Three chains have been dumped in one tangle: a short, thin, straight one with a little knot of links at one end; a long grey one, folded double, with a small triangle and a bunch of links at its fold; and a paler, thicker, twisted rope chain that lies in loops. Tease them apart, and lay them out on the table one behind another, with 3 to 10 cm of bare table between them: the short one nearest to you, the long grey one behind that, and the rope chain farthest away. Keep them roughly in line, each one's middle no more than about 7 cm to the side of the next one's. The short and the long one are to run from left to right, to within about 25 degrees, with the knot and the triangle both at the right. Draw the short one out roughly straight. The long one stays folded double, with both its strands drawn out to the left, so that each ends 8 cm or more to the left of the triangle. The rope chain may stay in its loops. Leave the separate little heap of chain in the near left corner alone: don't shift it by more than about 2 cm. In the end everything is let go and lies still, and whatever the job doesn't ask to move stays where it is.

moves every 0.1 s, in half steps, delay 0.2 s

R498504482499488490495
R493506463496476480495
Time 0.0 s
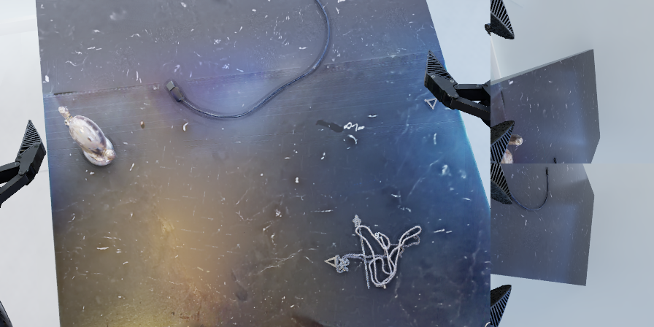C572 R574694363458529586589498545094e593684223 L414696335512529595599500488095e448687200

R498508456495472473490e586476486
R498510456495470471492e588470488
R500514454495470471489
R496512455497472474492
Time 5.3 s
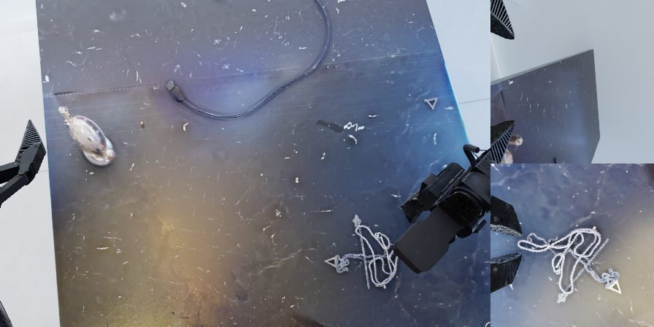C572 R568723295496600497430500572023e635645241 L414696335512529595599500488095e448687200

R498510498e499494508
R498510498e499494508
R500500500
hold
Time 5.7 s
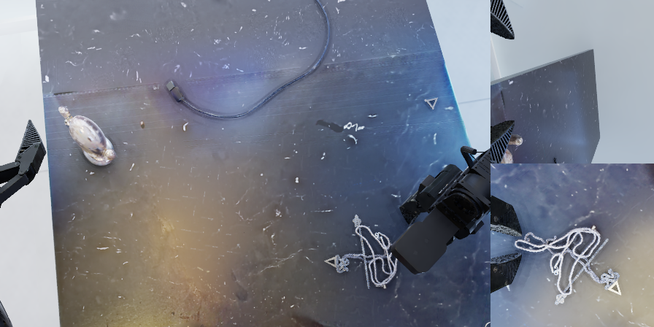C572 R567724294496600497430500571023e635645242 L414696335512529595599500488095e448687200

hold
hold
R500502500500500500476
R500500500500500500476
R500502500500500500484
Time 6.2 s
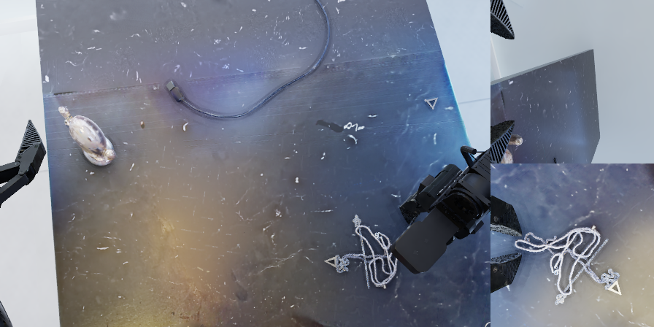C572 R567724294496600497430500572016e635645242 L414696335512529595599500488095e448687200

hold
hold
hold
R493464493498504500497
R483426488498508502497
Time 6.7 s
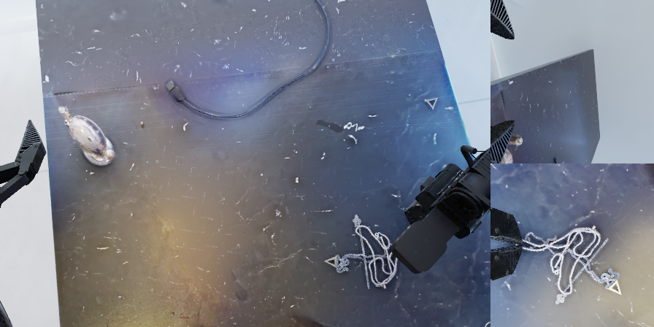C572 R567724295496600497430500571003e635644242 L414696335512529595599500488095e448687200

R474400496502508504497
R476396498502510502497
R470390501502510502497
R462384502502508504497e486474543
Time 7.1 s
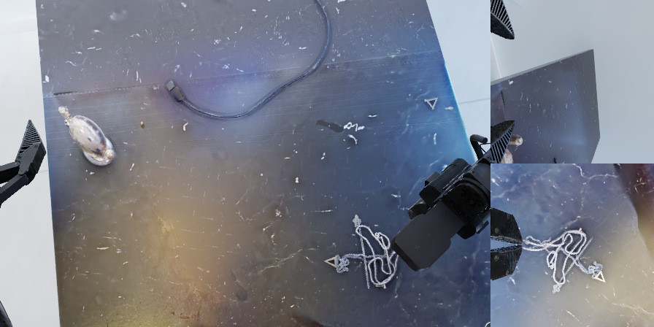C572 R564704291496600494437502577003e635641246 L414696335512529595599500488095e448687200

R457382504504508504497e481468552
R463380509504508502497
R471426507
R491468513508498501497
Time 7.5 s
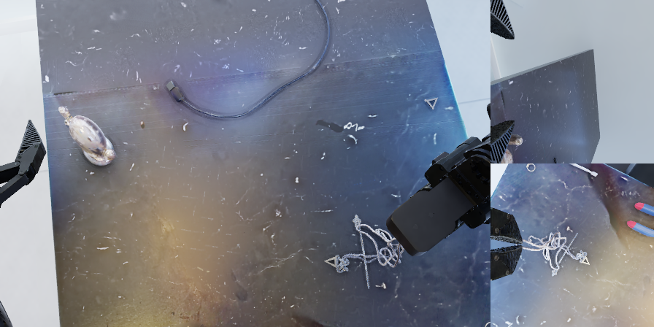C572 R557685290493599492442503581003e633637251 L414696335512529595599500488095e448687200

R498496502
hold
hold
hold
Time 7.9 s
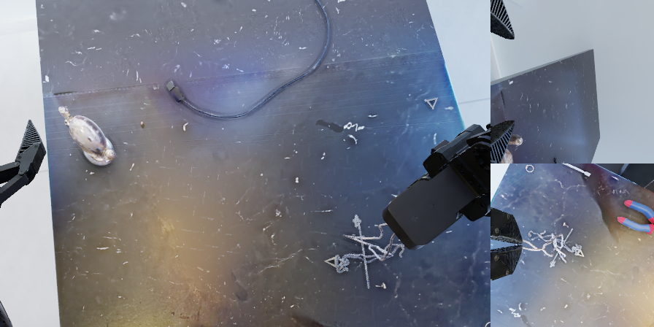C572 R556681291493600495442500581003e632633255 L414696335512529595599500488095e448687200

hold
hold
hold
hold
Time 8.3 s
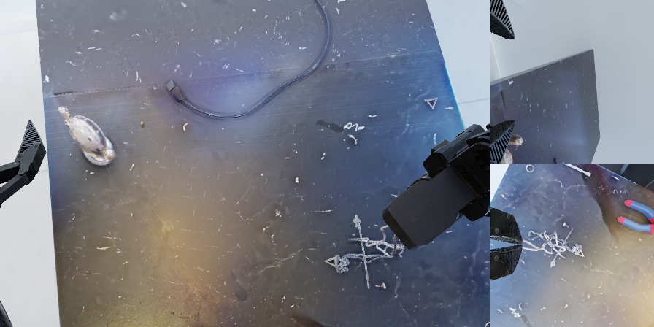C572 R556681291493600495441500581003e632633255 L414696335512529595599500488095e448687200

hold
hold
hold
hold
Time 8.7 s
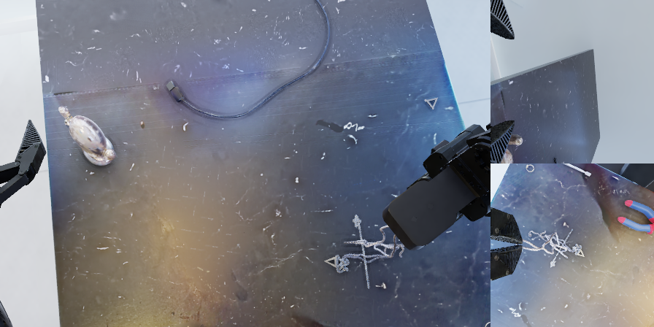C572 R556681291493600495441500581003e632633255 L414696335512529595599500488095e448687200

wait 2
R491498529500502500497
R483498557
R477498570500504500497e466488545
R484498545e479478532
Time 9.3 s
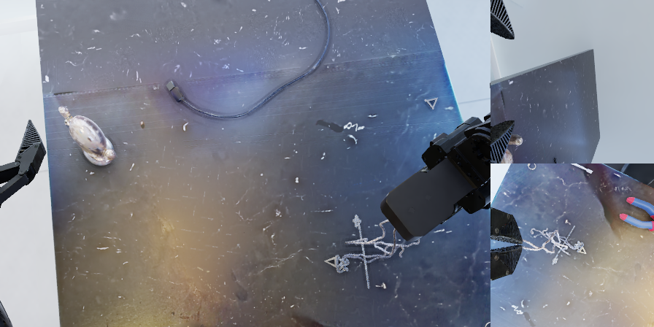C572 R555681297493600495442500581003e630633258 L414696335512529595599500488095e448687200

R483496549502502498497
R482498563500504498497
R475498568
R482498542e479474526
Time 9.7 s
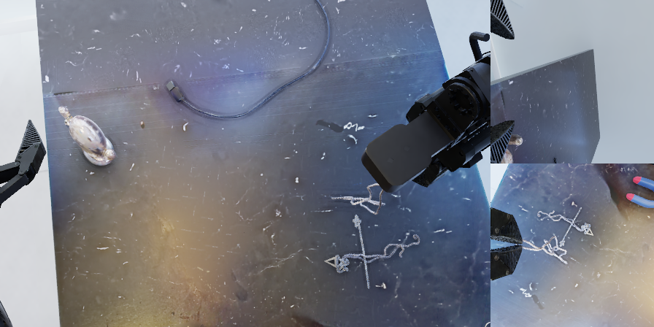C572 R552681308494600496444500583003e624630264 L414696335512529595599500488095e448687200

R482500544500502500497e479468526
R488496565502506496497
R479496572
R482498542
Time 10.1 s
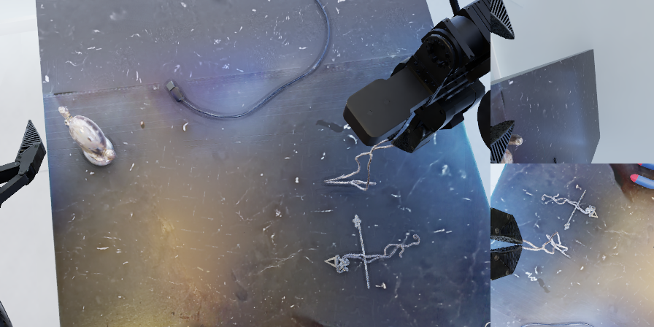C572 R549681319495600496446500584003e618627270 L414696335512529595599500488095e448687200

R484500543500504500497e474470524
R480500558e463464529
R481492575502504498497
R483496547
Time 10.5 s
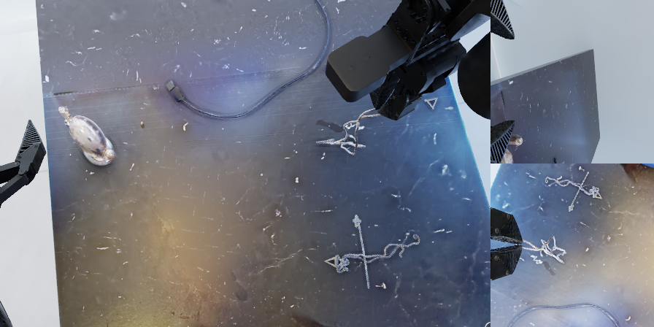C572 R545681330495600496447501585003e611625275 L414696335512529595599500488095e448687200

R486516541500502498497
R489530555500504498497e460484520
R488534557e454484522
R504544539
